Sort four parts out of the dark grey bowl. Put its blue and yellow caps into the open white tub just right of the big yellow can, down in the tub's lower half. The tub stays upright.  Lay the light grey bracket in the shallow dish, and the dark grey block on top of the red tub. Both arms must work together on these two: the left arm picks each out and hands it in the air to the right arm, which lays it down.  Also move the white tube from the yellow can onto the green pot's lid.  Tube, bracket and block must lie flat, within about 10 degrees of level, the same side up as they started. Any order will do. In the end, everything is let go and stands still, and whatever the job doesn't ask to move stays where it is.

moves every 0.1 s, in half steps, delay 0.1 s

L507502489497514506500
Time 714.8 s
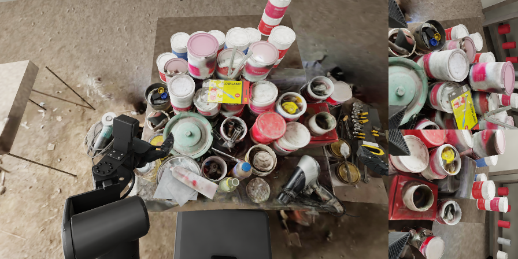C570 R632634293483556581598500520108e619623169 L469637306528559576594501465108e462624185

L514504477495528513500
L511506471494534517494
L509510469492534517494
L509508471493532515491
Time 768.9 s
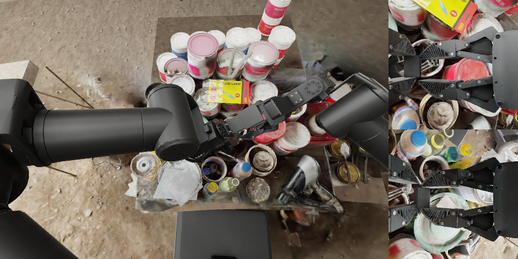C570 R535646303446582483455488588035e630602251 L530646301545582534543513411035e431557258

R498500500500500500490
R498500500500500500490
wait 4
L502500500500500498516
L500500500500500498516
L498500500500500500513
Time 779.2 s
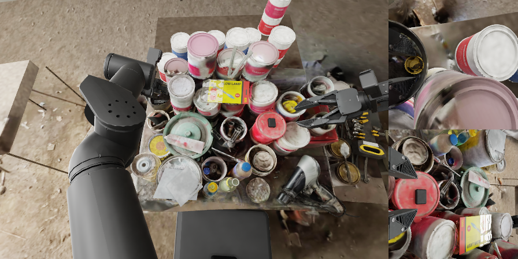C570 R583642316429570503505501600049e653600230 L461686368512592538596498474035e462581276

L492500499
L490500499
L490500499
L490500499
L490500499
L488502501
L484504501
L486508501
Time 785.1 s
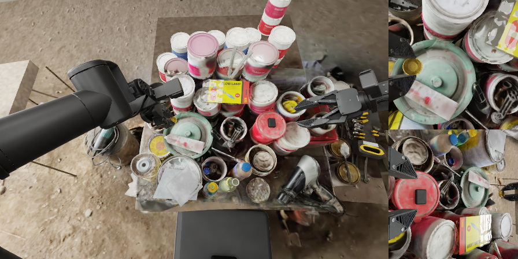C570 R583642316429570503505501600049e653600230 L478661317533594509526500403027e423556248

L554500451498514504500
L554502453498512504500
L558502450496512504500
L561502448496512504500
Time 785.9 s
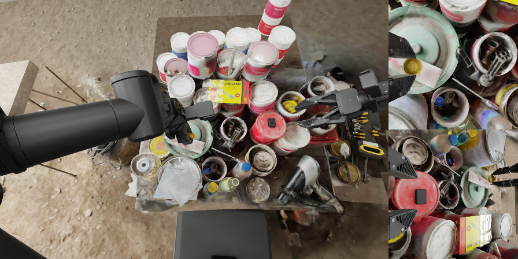C570 R583642316429570503505501600049e653600230 L497661301527596503513500401027e427554254

L541502464498510502500
L539506464498508502500
L548510457498508504500
L559510446496512504500
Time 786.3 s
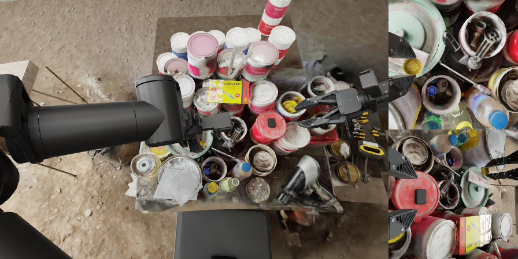C570 R583642316429570503505501600049e653600230 L506663293525597501507500400027e433555260

L553520447495512507500
L549532449495512507500
L540532456494510505500
L523546468494508505500
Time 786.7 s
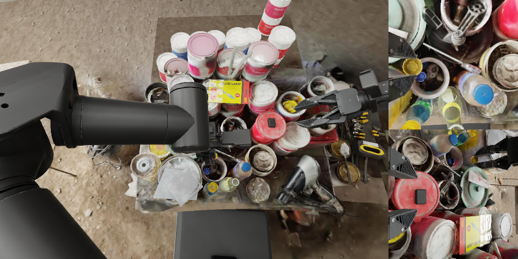C570 R583642316429570503505501600049e653600230 L516667284521598497500497400027e441558268

L514562475494506505500
L509570471494506505500
L508572473494504503500
L508576479494504503500
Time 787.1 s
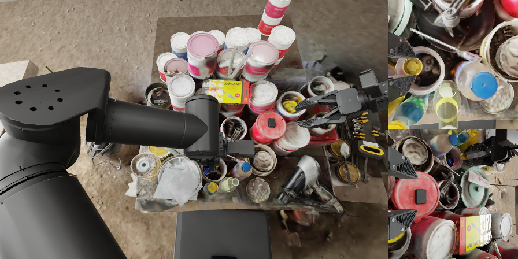C570 R583642316429570503505501600049e653600230 L518679281518598494496495400027e447564272

L504558484
L505550486
L507548491
L507548489
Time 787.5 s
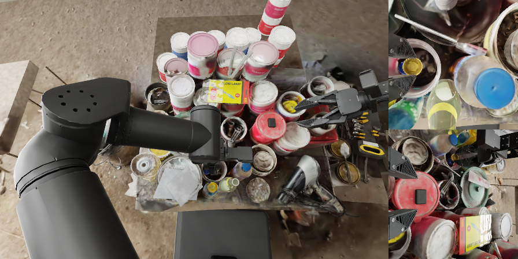C570 R583642316429570503505501600049e653600230 L520690279517598493495494400027e451570274

L503530492
L501524492
L503524494
L503524492
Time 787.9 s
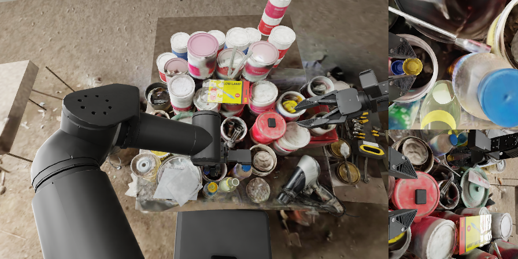C570 R583642316429570503505501600049e653600230 L521696278517598493495493400027e454574274

L503520494
L503518494
L503516494
L501516494
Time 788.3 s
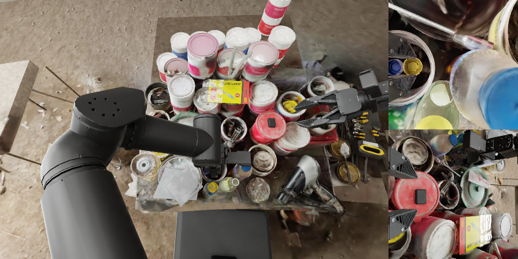C570 R583642316429570503505501600049e653600230 L521699278517598492495493400027e455576274

L502516496
L501514494
L501508494498500500514
L500504496498500500507
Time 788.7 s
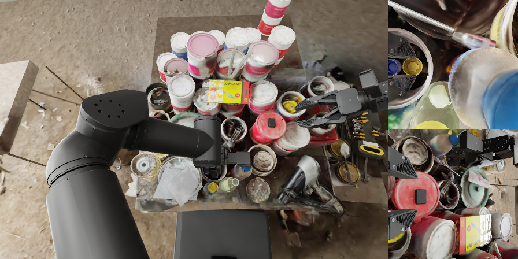C570 R583642316429570503505501600049e653600230 L521701278517598492495493400029e456577274

L500502496e493508495
L500502496e493508495
L501500494
L501500494
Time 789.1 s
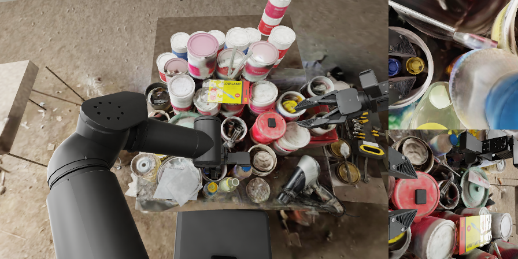C570 R583642316429570503505501600049e653600230 L521701278517598492495493400034e456578274

L501500494
L501500494
L501500494
L501500494
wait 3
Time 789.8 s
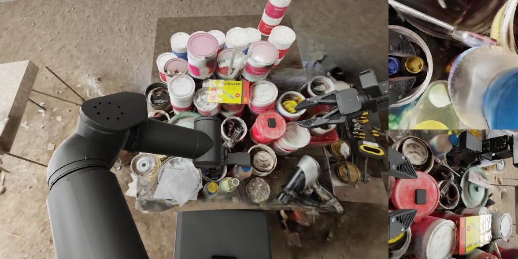C570 R583642316429570503505501600049e653600230 L521701278517598492495493400034e455577273

L492456505
L487414509
L488388525504500498500
L490386527506498497500
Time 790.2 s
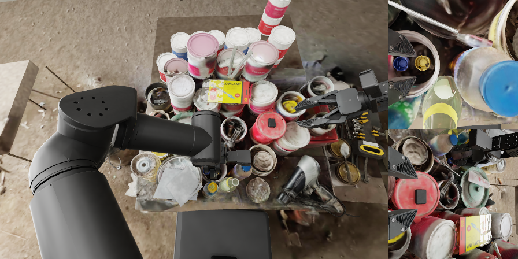C570 R583642316429570503505501600049e653600230 L519688278517598491495491400034e450570272

L489390529508496495500
L491392535509494493500
L474414547509490493500
L461434554509490493500
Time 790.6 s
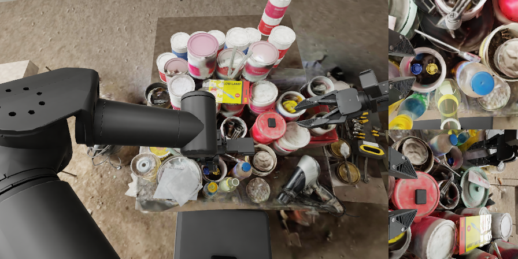C570 R583642316429570503505501600049e653600230 L516668283521598495500495400034e441560267

L449460555507488493500
L447478551503488494500
L448488545501490494500
L446492549504490496500
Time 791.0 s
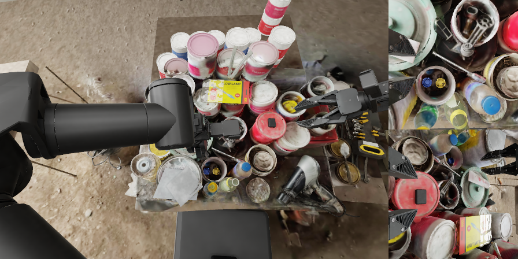C570 R583642316429570503505501600049e653600230 L506662293526597500507498400034e432556259

L442494550504490496500
L441496552504490496500
L441496552503488494500
L441496552501488494500
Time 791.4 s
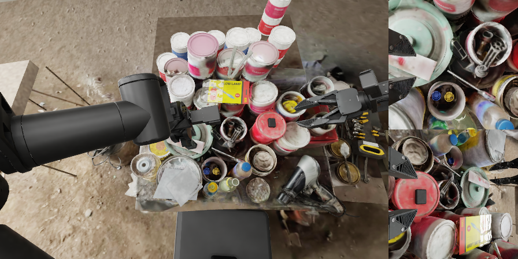C570 R583642316429570503505501600049e653600230 L495661302530595503513499401034e426556252

L439496552502488496500
L439496554504490496500
L439498554504490496500
L439498552502488498500
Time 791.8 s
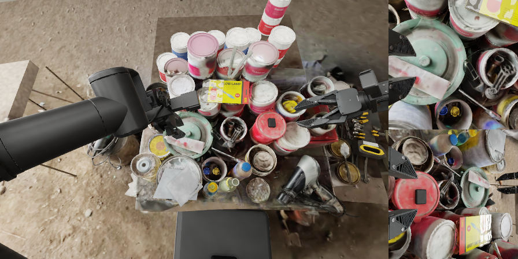C570 R583642316429570503505501600049e653600230 L484660312533594506520500402034e424556248

L440502550502488500500
L441504552504488502500
L441504552504488504500
L443506552503488506504
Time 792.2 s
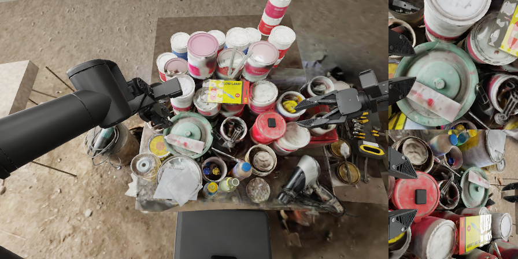C570 R583642316429570503505501600049e653600230 L472661322532594511528501404034e424557249

L445508553503488510500
L447508553505488510500
L449510555505488514505
L447514555505488516505
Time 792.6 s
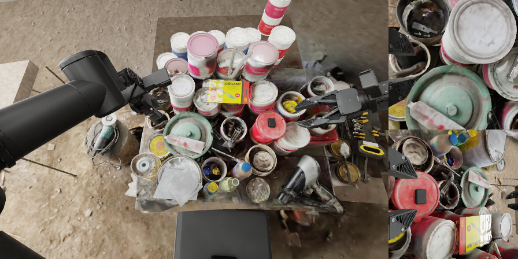C570 R583642316429570503505501600049e653600230 L461663332524596516536506407038e427557253

L451514555506488518500
L453520557504486518505
L463524558504486518500
L469524553504488518500
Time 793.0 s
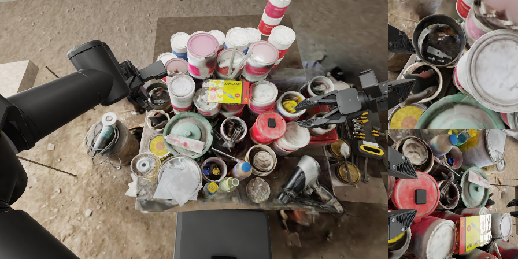C570 R583642316429570503505501600049e653600230 L452666343510597520543514411044e433559260

L488524541503492514500
L503524532503494510500
L508522523503496506500
L506516520503496506500
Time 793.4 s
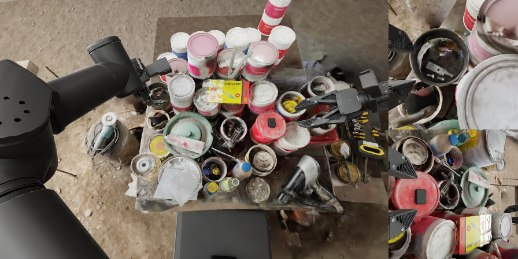C570 R583642316429570503505501600049e653600230 L452671350502597522546519413044e440562267

L504512518500496504500
L505510516500498504500
L503510514
L503508512502498504500
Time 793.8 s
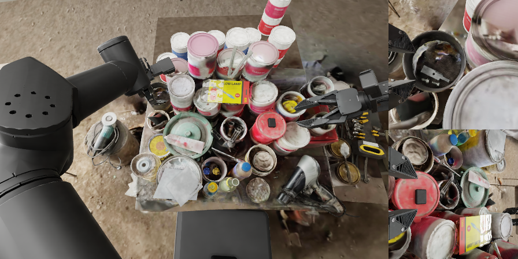C570 R583642316429570503505501600049e653600230 L452673352499597522547520414044e443564269

L503508512
L503508512502498502500
L501506510
L501502506
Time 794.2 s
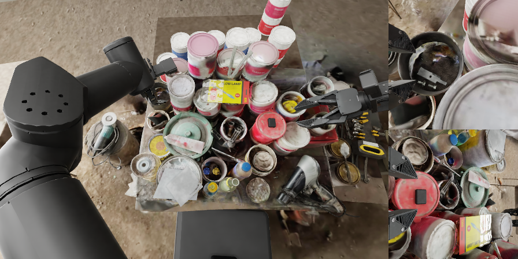C570 R583642316429570503505501600049e653600230 L453675354498597523548522415044e445565271

L500498504
L502498504
L502498504
L500498504
L500498504
L500498504
L500498504
L500498504
L500498504
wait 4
L504510504498498502460
L507522507498496500460
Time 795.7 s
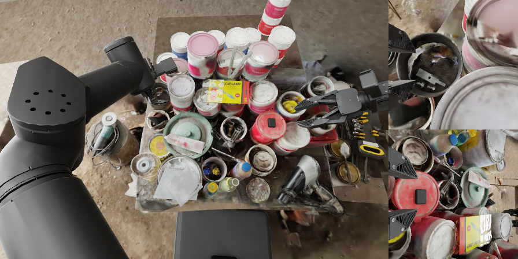C570 R583642316429570503505501600049e653600230 L453675355497597524548522415035e447566271

L508534503498496498465
L500536500498498500485
L500534498
L500532500
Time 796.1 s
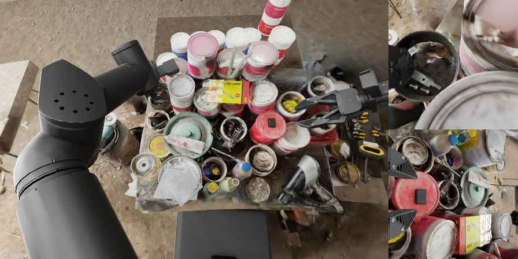C570 R583642316429570503505501600049e653600230 L454681357497597523550522416000e451570273

L498528498
L500522496
L500518496
L500516498
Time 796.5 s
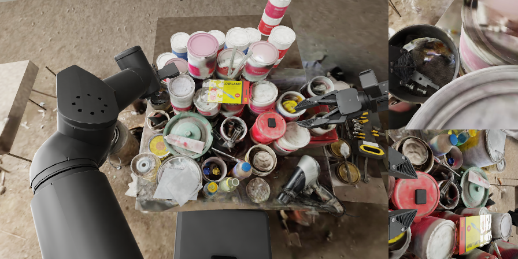C570 R583642316429570503505501600049e653600230 L454685357496597523550522416000e453573274

L502512502
L502510504
L504510504
L504510504
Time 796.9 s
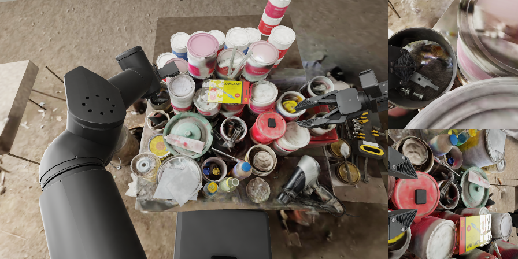C570 R583642316429570503505501600049e653600230 L454685359496597524550522416000e456575275

L504510504
L504510502
L504510502
L504510502
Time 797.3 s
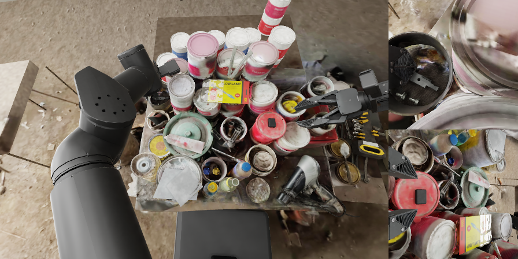C570 R583642316429570503505501600049e653600230 L454685362496597524550522416000e459577276

L504510502
L502510502
L502510498
L502510496
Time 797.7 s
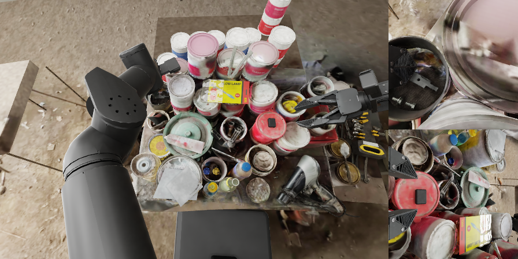C570 R583642316429570503505501600049e653600230 L454685364496597524550522416000e461578276

L503498492
L503488492
L507464491499502492514
L505444493501504488510
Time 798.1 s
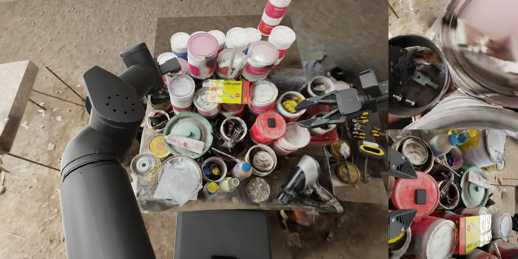C570 R583642316429570503505501600049e653600230 L456683362499597523549520415001e459576276

L503456494502506482526
L511478493502508476519
L509492489500508474531
L507494489500508474522
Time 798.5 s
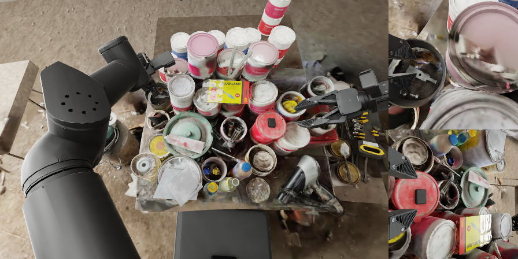C570 R583642316429570503505501600049e653600230 L458676361515596524547514413030e450571273

L499500492501504486515
L493504495500500496505
hold
hold
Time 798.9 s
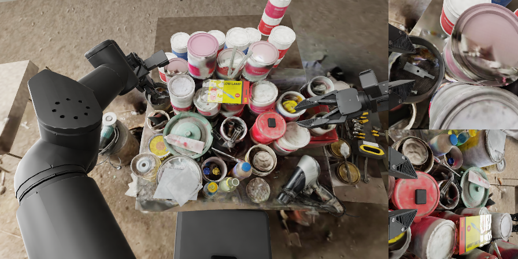C570 R583642316429570503505501600049e653600230 L457676361522595524546511412044e448572271

hold
hold
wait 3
L500510498500500500487
L502520496500502500487
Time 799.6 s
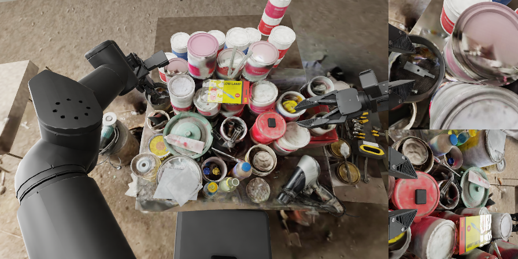C570 R583642316429570503505501600049e653600230 L458677360522595523546511412042e449573271

L502530498500502500489
L502534502
L504536502
L504534502
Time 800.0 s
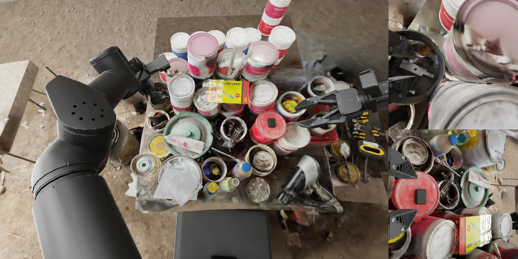C570 R583642316429570503505501600049e653600230 L459683361522595523545511411031e452578272

L502524500
L498516500
L498512500
L500512500
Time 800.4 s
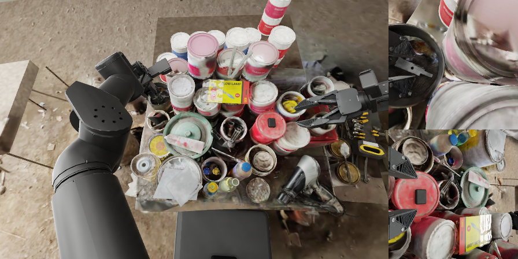C570 R583642316429570503505501600049e653600230 L459686361522595523545511411031e456582273

L500508500
hold
L500502498500500500478
L500502498500500500478
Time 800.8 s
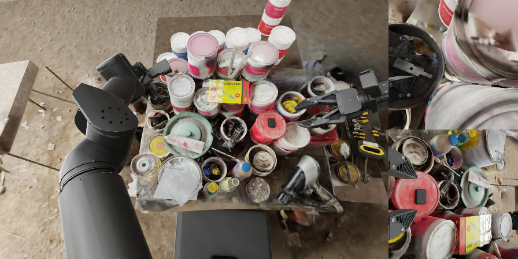C570 R583642316429570503505501600049e653600230 L459687361522595523545511411026e458583273

L500502498500500500483
L498502498498500500493
L498502498498500500493
L498502498500500500493
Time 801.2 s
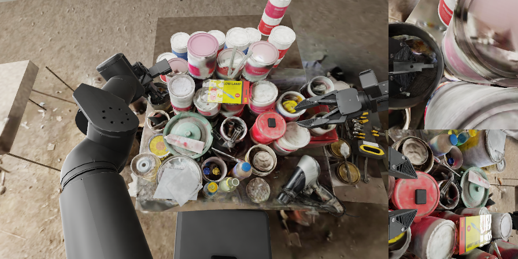C570 R583642316429570503505501600049e653600230 L459687361523595523545510411016e458583273

L498494498
L498484498
L494462499
L490442497
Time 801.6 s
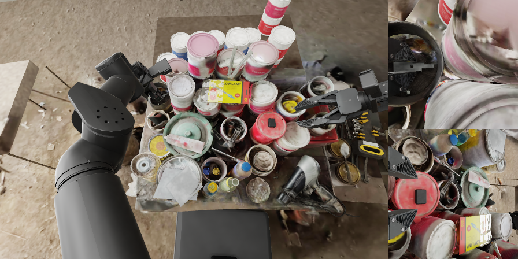C570 R583642316429570503505501600049e653600230 L459684360523595522545510411016e454579272

L488434497
L492434497
L494460501
L496482502
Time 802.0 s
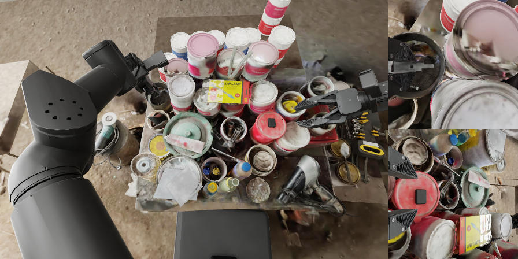C570 R583642316429570503505501600049e653600230 L458673360523595523545510411016e447571270

hold
hold
L494498501
L496500500
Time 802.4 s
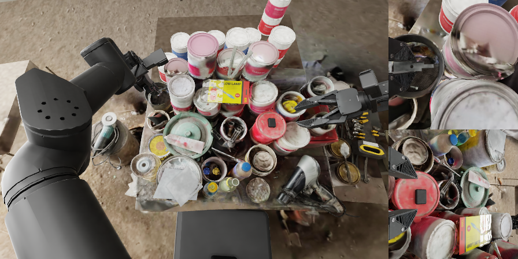C570 R583642316429570503505501600049e653600230 L458673359523595523545510411016e446570270

L498500500
hold
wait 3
R486500497502496498500 L492478481504500498490
R473498492502492498500 L488458459508502495490
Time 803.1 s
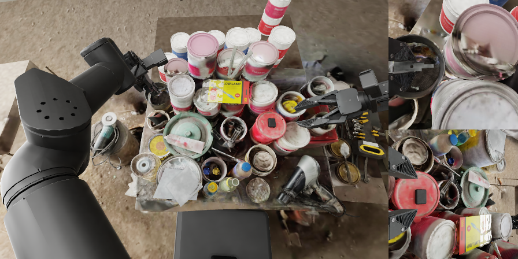C570 R583642316429571503505500600049e653600230 L458672358523594524545511411016e442568267

R467496491502490498500 L485448451509502493490
R467498491504490498500 L509454449507502493490
R465498491504490498500 L523460444507502493490
R467498491504490498500 L529464449507502493490
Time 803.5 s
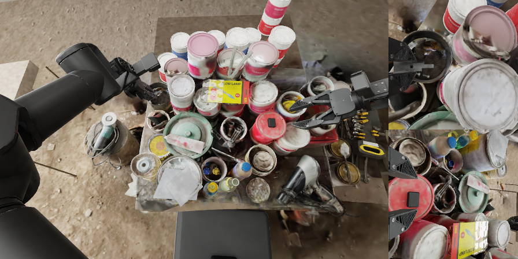C570 R577641314431572500498498600049e652600232 L457663347527592529545515412016e429562256

R467496491504490496495 L533468449505502493490
R467496491504490496495 L541470448505502493490
R465496489502490498500 L543472446505502493490
R467498491502490498500 L545474446505502493490
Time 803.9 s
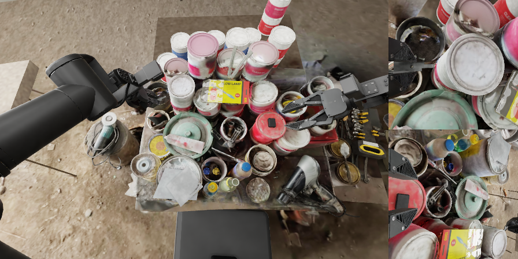C570 R571641312432574497491496600046e650600234 L463658337531589533545517412016e422559245

R467498491504488498500 L551474447505502493490
R467498491504488498500 L551476449506502495490
R465498491504490498500 L554476455506502495490
R465496489504490496500 L558476458503502494490
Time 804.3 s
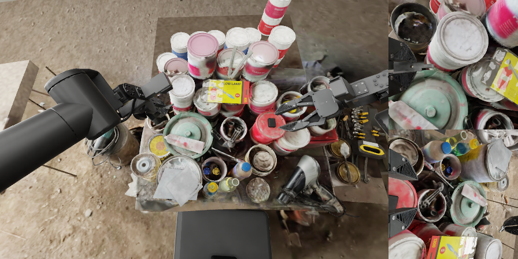C570 R565641311434575494484494599045e647601237 L473654326533587536545518413016e418559237

R467496489502490496500 L557478461504502496490
R467496491502490498495 L559482464506502495490
R467498493504490498495 L565484464504502496490
R467498491504490498500 L563486466502502498490
